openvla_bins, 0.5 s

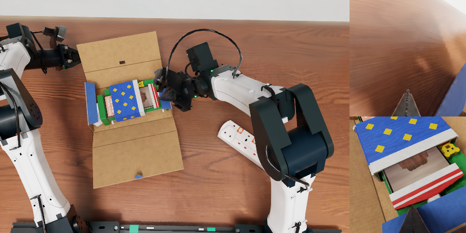R -33 -57 759, -74 19 65, 12 -91 39, 0. L -307 -203 835, 76 -22 61, 63 1 -78, 0. Camera 750, -1 -39 -92

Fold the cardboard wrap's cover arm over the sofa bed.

128 128 128 128 128 128 0 136 150 95 160 113 170 0
